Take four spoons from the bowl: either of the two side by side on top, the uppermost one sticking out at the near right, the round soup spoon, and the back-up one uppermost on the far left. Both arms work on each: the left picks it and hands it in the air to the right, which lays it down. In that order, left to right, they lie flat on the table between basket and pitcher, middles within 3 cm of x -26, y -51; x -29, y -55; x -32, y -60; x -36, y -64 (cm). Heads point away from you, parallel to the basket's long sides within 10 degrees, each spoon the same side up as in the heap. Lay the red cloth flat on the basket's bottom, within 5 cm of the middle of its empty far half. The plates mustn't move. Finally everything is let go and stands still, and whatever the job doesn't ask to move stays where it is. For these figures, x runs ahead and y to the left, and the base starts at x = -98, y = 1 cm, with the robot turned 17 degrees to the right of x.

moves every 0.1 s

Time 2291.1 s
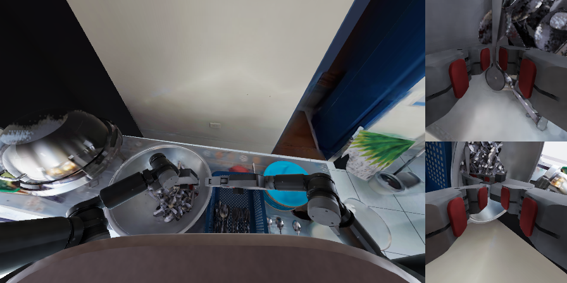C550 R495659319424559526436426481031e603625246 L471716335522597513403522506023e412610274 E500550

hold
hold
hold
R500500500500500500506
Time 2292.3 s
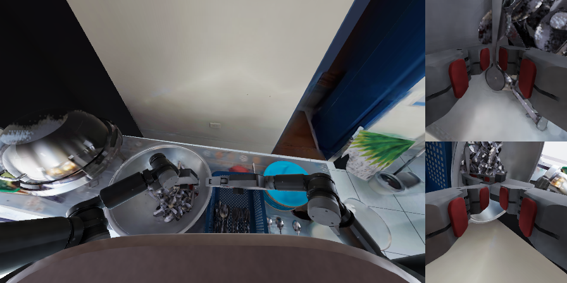C550 R495659319424559526436426481025e603625246 L471716335522597513403522506023e412610274 E500550

R500500500500500500505
hold
hold
hold
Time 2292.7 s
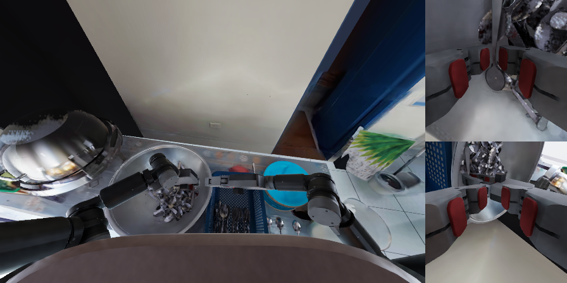C550 R496659319424559526436426481032e603625246 L471716335522597513403522506023e412610274 E500550

hold
hold
hold
R500501500500500500507
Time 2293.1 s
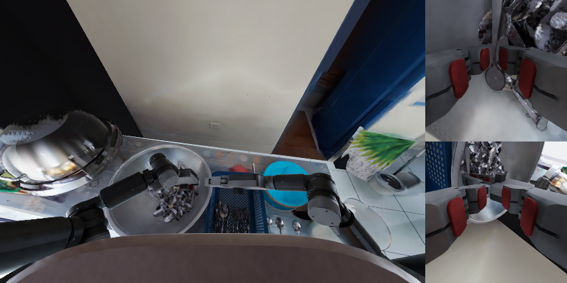C550 R496659319424559526436426481033e603625246 L471716335522597513403522506023e412610274 E500550

hold
hold
R499500500500500500506
hold
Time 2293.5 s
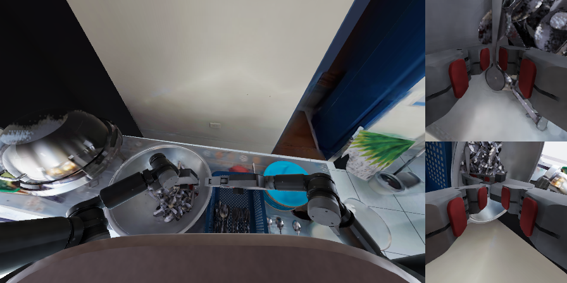C550 R495659319424559526436426481031e603625246 L471716335522597513403522506023e412610274 E500550

hold
R500500500500500500506
hold
hold
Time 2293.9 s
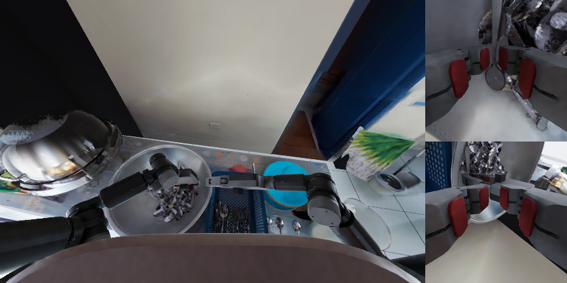C550 R495659319424559526436426481029e603625246 L471716335522597513403522506023e412610274 E500550

R500501500500500500505
hold
hold
hold
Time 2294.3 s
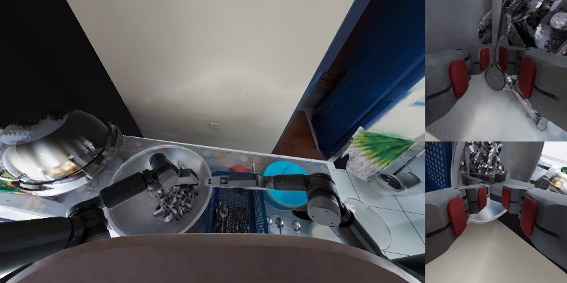C550 R495659319424559526436426481032e603625246 L471716335522597513403522506023e412610274 E500550

hold
hold
hold
hold
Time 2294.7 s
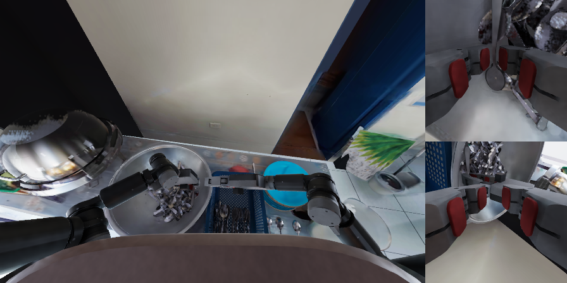C550 R495659319424559526436426481033e603625246 L471716335522597513403522506023e412610274 E500550

hold
hold
R500500500500500500506
hold
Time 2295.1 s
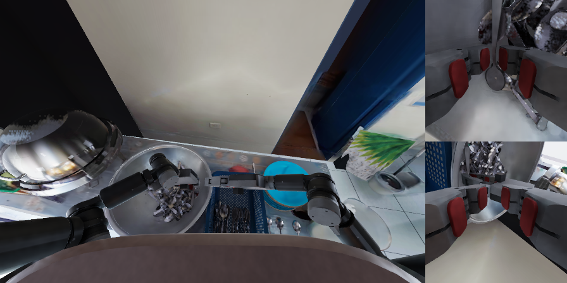C550 R495659319424559526436426481027e603625246 L471716335522597513403522506023e412610274 E500550

hold
R500501500500500500506
hold
hold
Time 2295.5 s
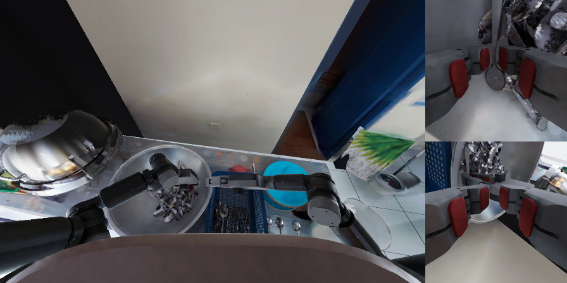C550 R495659319424559526436426481028e603625246 L471716335522597513403522506023e412610274 E500550

R500500500500500500506
hold
hold
R500500500500500500505
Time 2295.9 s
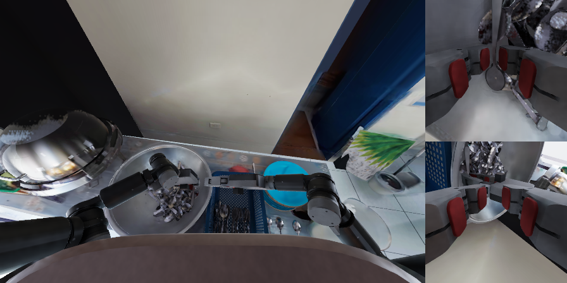C550 R495659319424559526436426481032e603625246 L471716335522597513403522506023e412610274 E500550

hold
hold
hold
hold
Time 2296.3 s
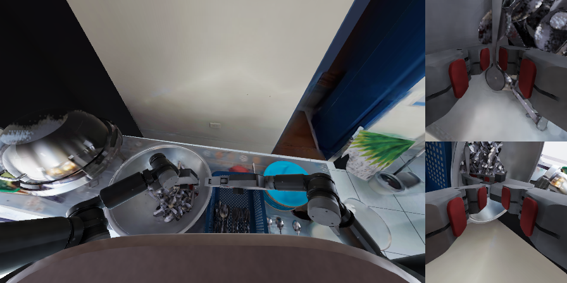C550 R495659319424559526436426481029e603625246 L471716335522597513403522506023e412610274 E500550

hold
hold
R500500500500500500506
hold
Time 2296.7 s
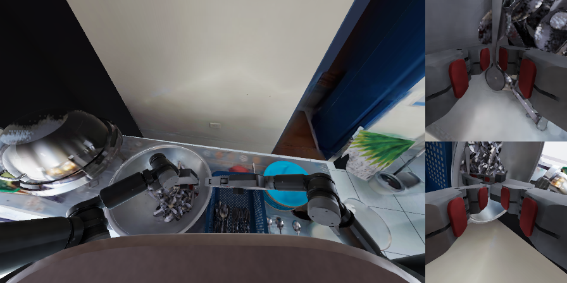C550 R495659319424559526436426481029e603625246 L471716335522597513403522506023e412610274 E500550

L500499500
R500501500500500500506 L500498500
hold
L499499500
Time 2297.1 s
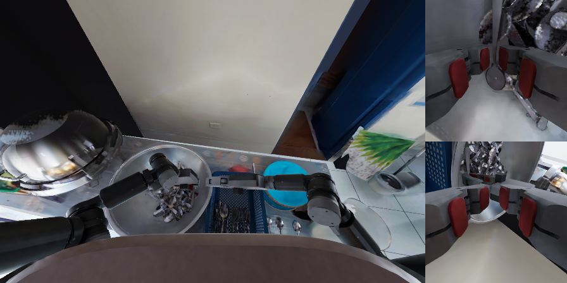C550 R495659319424559526436426481024e603625246 L471716335522597513403522506023e412610274 E500550

R500500500500500500506
L499500500
L498500500
R500501500500500500505 L498500500
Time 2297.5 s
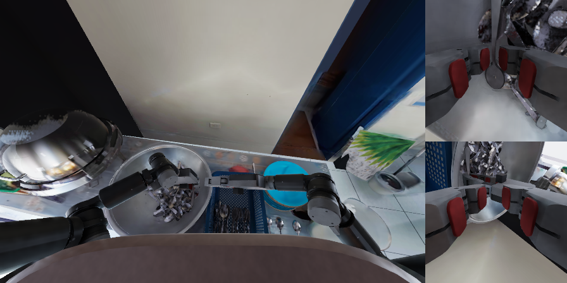C550 R495659319424559526436426481033e603625246 L470715336522597513403522506023e412611274 E500550

L498500500
hold
R500500500500500500505 L499500499
L498501499
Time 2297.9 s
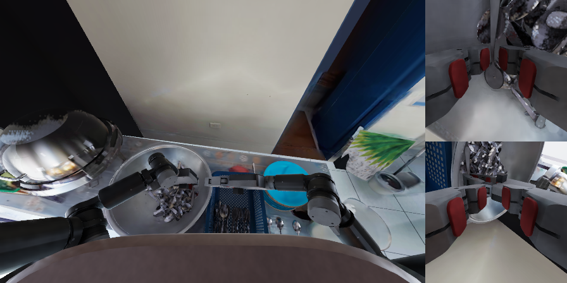C550 R495659319424559526436426481033e603625246 L470715336522597513403522506023e411611274 E500550

hold
L498500500
hold
L499500500
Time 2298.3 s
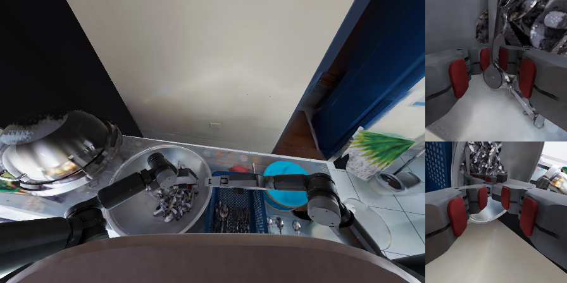C550 R495659319424559526436426481028e603625246 L469715336522597513403522506023e411611273 E500550

L498500500
R500501500500500500506
L499500500
L499500500
